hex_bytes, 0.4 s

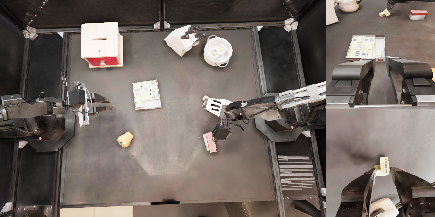R 192 878 205, -33 90 27, -91 -38 15, 23. L -199 794 193, 89 43 14, 15 -1 -99, 13. Camera 917, 0 98 22, 100 0 0

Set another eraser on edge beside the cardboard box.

8177FE85D8677E08069EA800800800800800800C30
